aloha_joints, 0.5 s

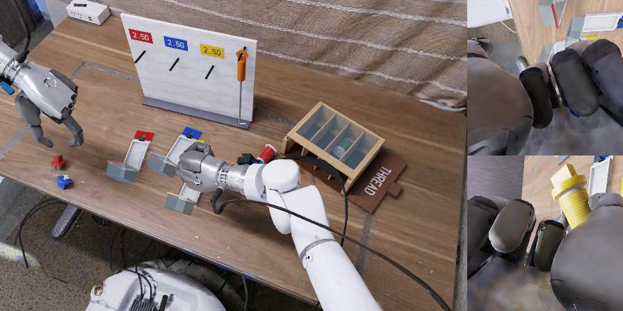R joints -18 -69 -58 -108 -118 9 -46, 510 -85 141, 68 37 -64, 32 -93 -20, 29, tips -14 -148 235, -12 -183 235, 4 -138 136, 28 -137 128, 37 -151 114. L joints -41 71 110 -98 0 -58 -37, 390 174 251, -30 3 -95, 49 -85 -18, 32, tips -55 147 221, -53 186 222, -24 140 125, -1 144 121, 16 150 113. Camera 84 -330 901, 52 18 -84, 33 -94 0
[-0.723, 1.244, 1.912, -1.707, 0.006, -1.008, -0.642, 0.33, -0.055, 0.147, 0.221, -0.053, 0.186, 0.222, -0.024, 0.140, 0.125, -0.001, 0.144, 0.121, 0.016, 0.150, 0.113, -0.315, -1.201, -1.015, -1.888, -2.058, 0.154, -0.806, 0.31, -0.014, -0.148, 0.235, -0.012, -0.183, 0.235, 0.004, -0.138, 0.136, 0.028, -0.137, 0.128, 0.037, -0.151, 0.114]

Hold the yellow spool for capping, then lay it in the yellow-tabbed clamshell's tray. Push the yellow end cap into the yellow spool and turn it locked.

[-0.597, 1.343, 1.822, -1.679, 0.331, -1.177, -0.417, 0.32, -0.056, 0.147, 0.221, -0.053, 0.186, 0.222, -0.024, 0.140, 0.125, -0.001, 0.144, 0.121, 0.016, 0.150, 0.113, -0.220, -1.151, -1.037, -1.862, -1.969, 0.465, -0.758, 0.00, -0.014, -0.148, 0.235, -0.011, -0.183, 0.235, 0.004, -0.138, 0.136, 0.028, -0.137, 0.128, 0.037, -0.151, 0.114]
